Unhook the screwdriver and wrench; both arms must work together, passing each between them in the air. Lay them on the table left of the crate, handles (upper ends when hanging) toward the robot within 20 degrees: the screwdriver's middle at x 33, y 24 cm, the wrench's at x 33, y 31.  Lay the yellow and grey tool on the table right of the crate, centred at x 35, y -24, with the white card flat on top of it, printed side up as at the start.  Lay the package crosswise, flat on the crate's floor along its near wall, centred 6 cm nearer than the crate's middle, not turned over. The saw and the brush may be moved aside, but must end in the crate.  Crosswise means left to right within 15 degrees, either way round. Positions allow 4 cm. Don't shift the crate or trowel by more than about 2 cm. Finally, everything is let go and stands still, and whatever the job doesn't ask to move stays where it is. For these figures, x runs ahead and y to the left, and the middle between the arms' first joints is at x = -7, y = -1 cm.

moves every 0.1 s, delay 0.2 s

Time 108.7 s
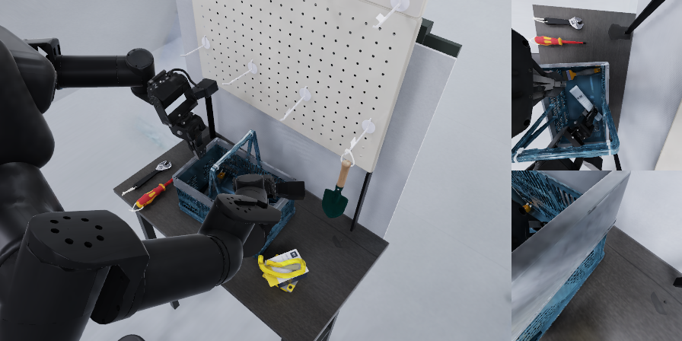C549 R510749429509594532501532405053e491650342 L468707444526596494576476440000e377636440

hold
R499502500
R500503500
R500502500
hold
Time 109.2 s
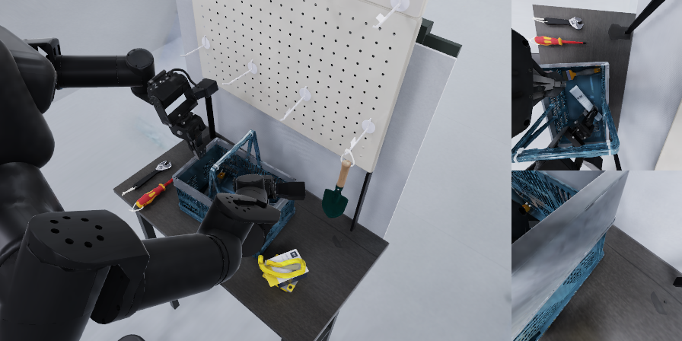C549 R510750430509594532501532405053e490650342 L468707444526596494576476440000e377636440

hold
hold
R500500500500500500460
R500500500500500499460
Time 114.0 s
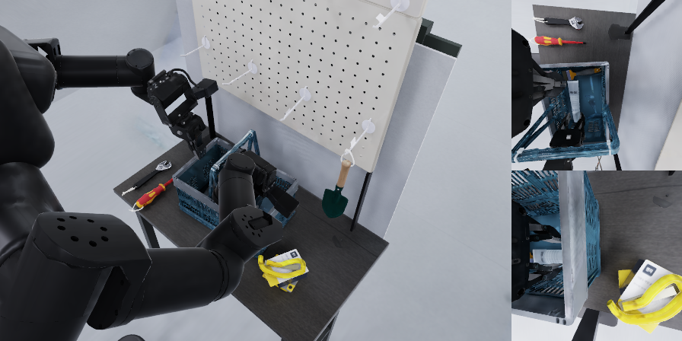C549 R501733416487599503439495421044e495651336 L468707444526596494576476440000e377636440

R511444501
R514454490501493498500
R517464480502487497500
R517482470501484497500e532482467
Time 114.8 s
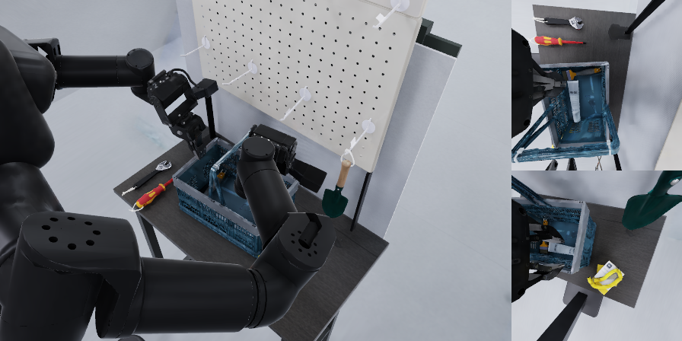C549 R512707404492600502459499409044e516640319 L468707444526596494576476440000e377636440

R511501477499490498500
R508501478500489497500
R510499472500483497500e513484472
R511500477500490498500e511485480
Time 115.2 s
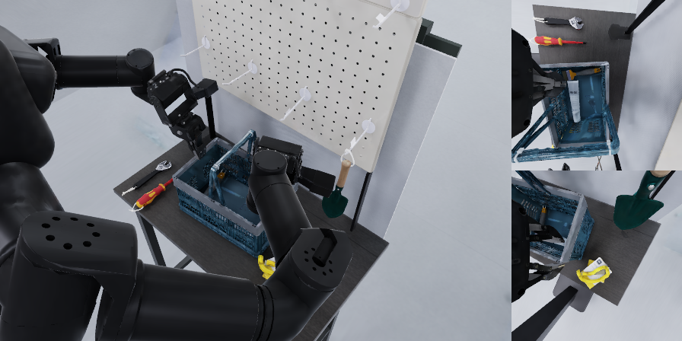C549 R515707393495600501480500402044e521636309 L468707444526596494576476440000e377636440

R510499479500489497500
R510500472500484497500
R511500478499490498500
R510502479500489498500
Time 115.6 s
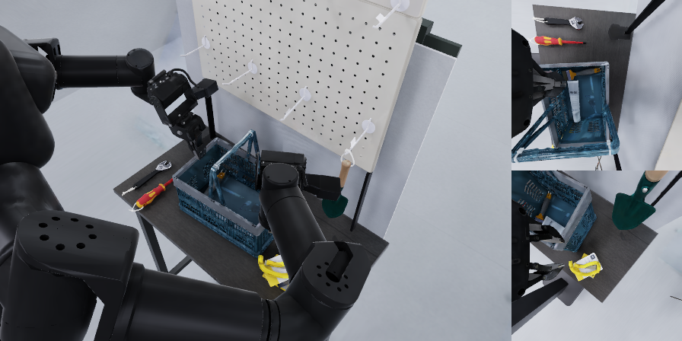C549 R519706384498600501497501400044e524632301 L468707444526596494576476440000e377636440

R510504476500485497500
R510505479499490498500
R506509489500492498500
R507514492500491498500
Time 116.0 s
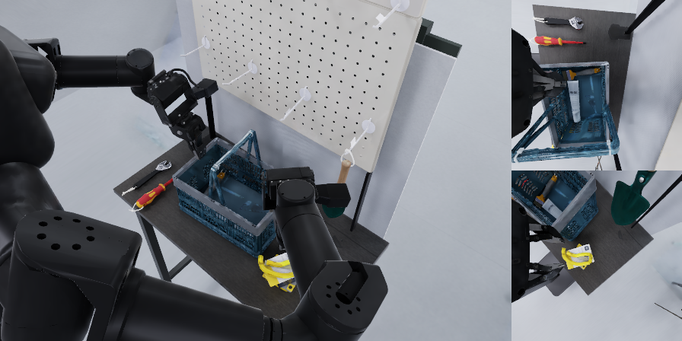C549 R523707376501600500513500401044e525628294 L468707444526596494576476440000e377636440

R507516490499492499500
R506513493499494499500
R505509495500496499500
R504508496500497499500
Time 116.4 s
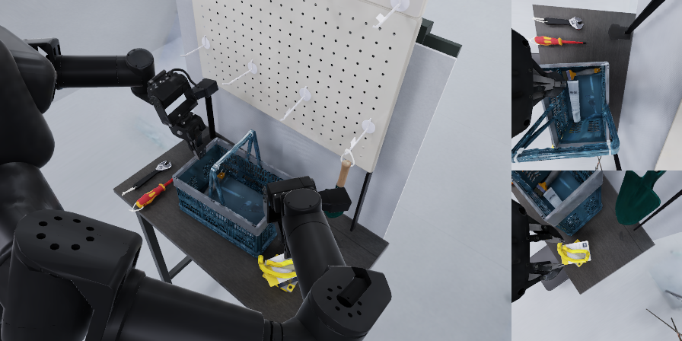C549 R525712373503600501524500403044e525628292 L468707444526596494576476440000e377636440

R503508496500497499500e501496502
R503509496499497499500e501497502
R504507496499497499500
R503507497500497500500
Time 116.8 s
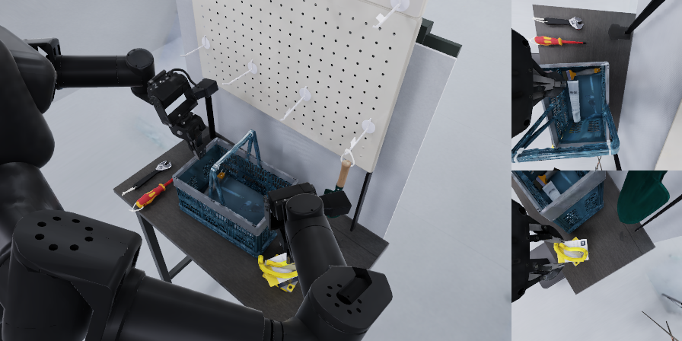C549 R526715372504600501529500404044e525628292 L468707444526596494576476440000e377636440

R502506498500497500500
R502504498
R500502499
hold
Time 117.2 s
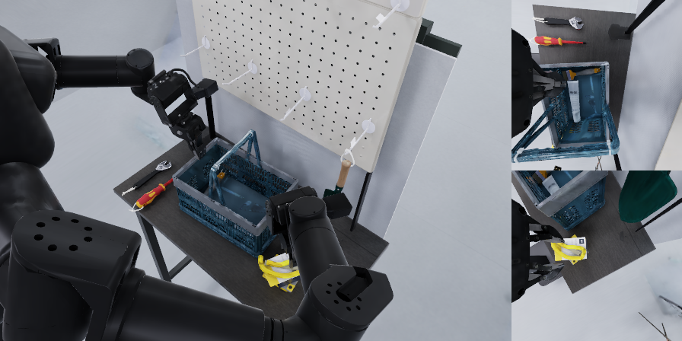C549 R527717372504600502532500405044e525628293 L468707444526596494576476440000e377636440

hold
R501510501499500500519
R502518503500500500519
R501524503500500500513
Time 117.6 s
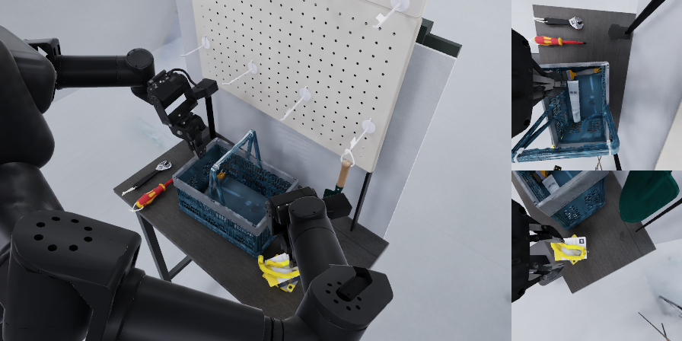C549 R527718372505600502532500405050e525628294 L468707444526596494576476440000e377636440

R501525501
R500524501
R500521500
R500517499
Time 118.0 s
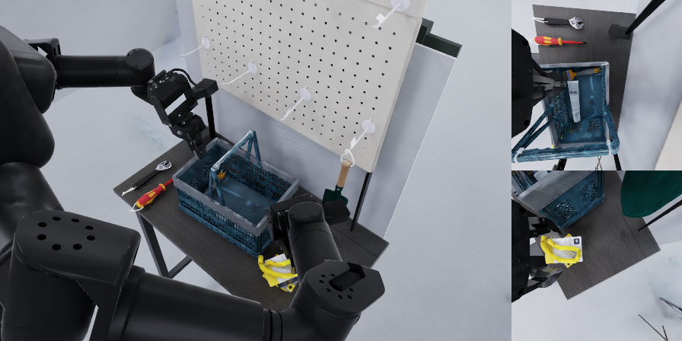C549 R528727374505600502532501405063e524632297 L468707444526596494576476440000e377636440

R500509498
R500508498
R500509499
R499510499
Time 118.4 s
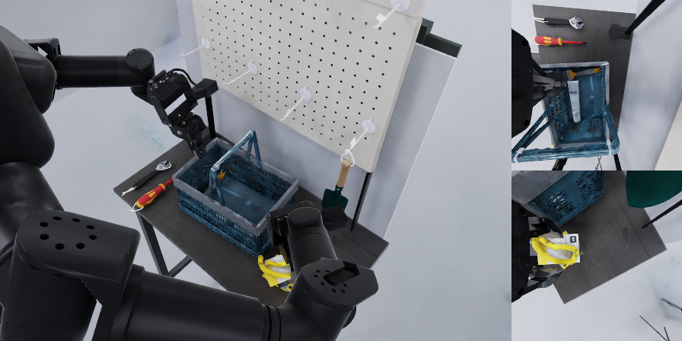C549 R528732374505600502532500405063e523634300 L468707444526596494576476440000e377636440

R499508499
R499507499
R500508499
R500508499
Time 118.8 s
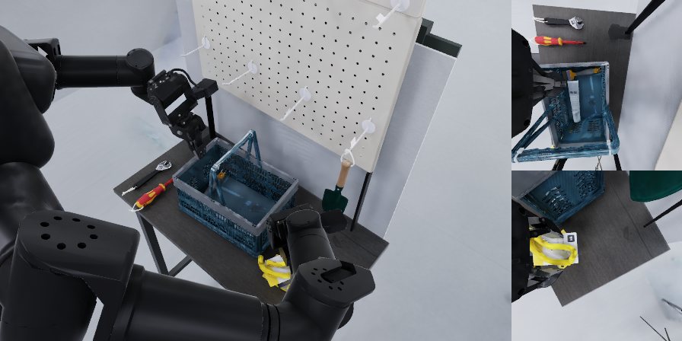C549 R528735374505600502532500405063e522635301 L468707444526596494576476440000e377636440

R499505498
R499502499
hold
hold
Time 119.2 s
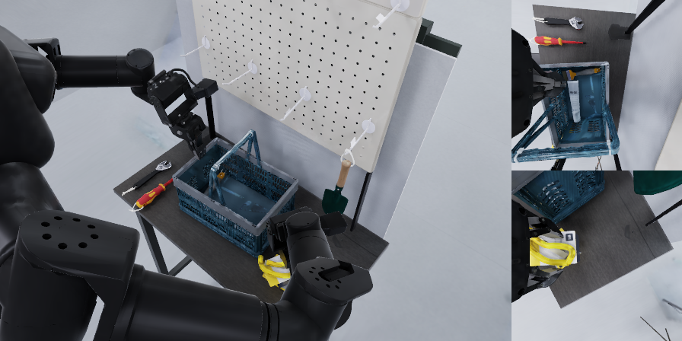C549 R528737374505600502532500405063e522636301 L468707444526596494576476440000e377636440

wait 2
R500501499499500500460
R500501499499500500460
R500500499500500500460
R500500499500500500460
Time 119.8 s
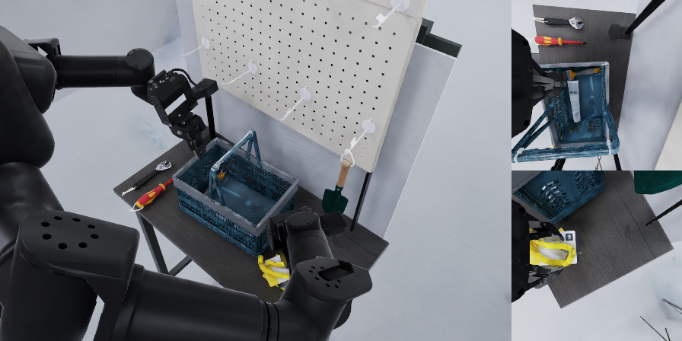C549 R528737374505600501532500405048e522636302 L468707444526596494576476440000e377636440

R500501499500500500460
R500501499500500500460
R500500499
R499500500
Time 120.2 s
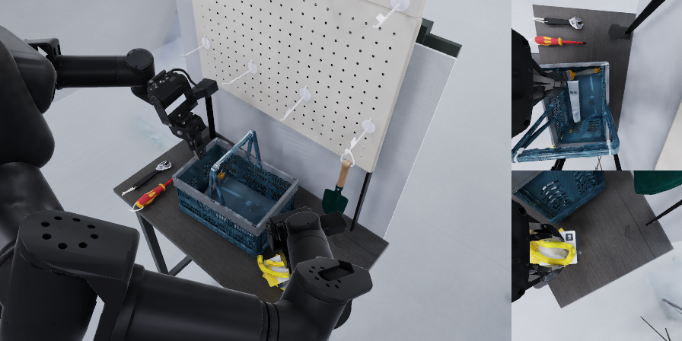C549 R527736373505600501532500405048e522635300 L468707444526596494576476440000e377636440

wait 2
R501490498
R503480497
R506471499
R506467502
R504461503501502500490
R503455504501503500490
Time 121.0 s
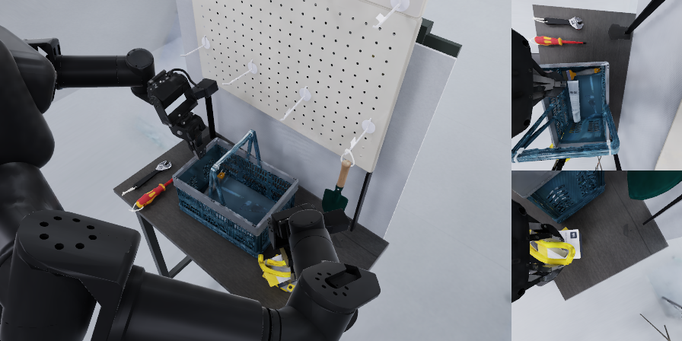C549 R529728371505600500532499405048e524632297 L468707444526596494576476440000e377636440

R499449515503506500490
R495448523503510500490
R490466533504510501490
R489486538504510501490
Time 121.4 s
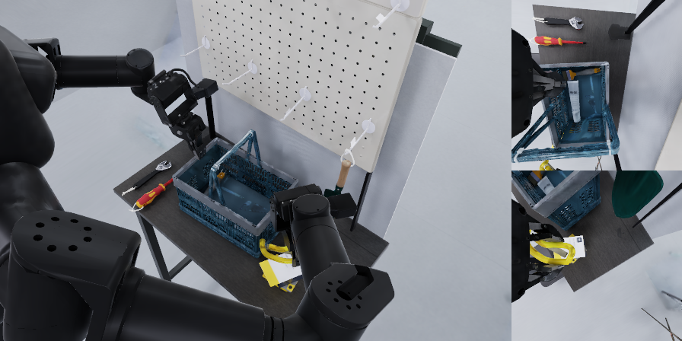C549 R527709376504600501521500402048e525628296 L468707444526596494576476440000e377636440

R487496538502510501490
R492497525501507500490
R492497525502507500490
R490498530502510501490
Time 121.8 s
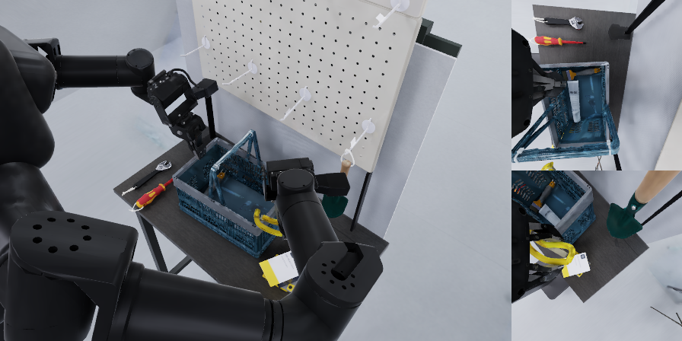C549 R523708388503600503509503400048e524630304 L468707444526596494576476440000e377636440

R485497537502510502490
R492497525502507501490
R493498525502507500490
R491499531502510501490
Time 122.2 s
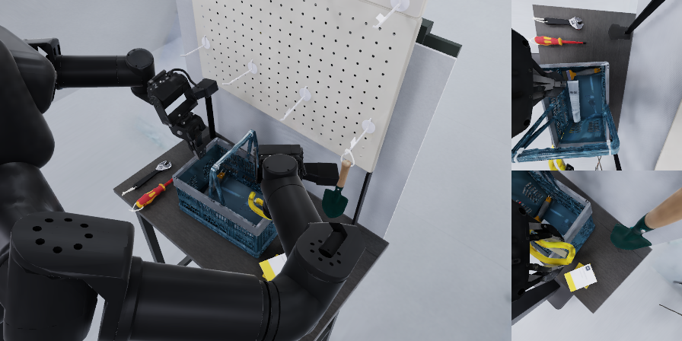C549 R518708398502600505498505400048e521633313 L468707444526596494576476440000e377636440

R485497538502510501490
R492497525501507501490
R492500524502507501490
R493504530503510500490
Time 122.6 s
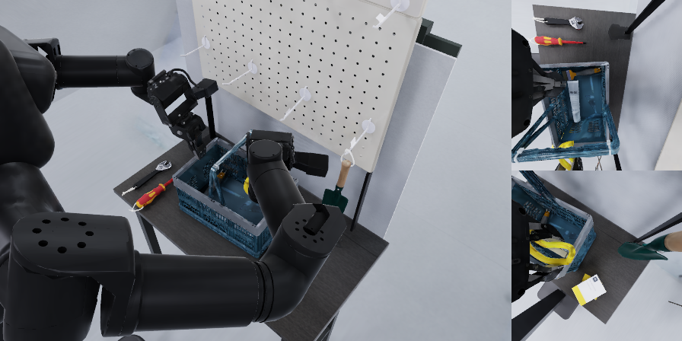C549 R514708410502600506484506401048e516636324 L468707444526596494576476440000e377636440

R486506536504510500490
R492503523502506500490
R497514514504503499490
R501526512506502498490
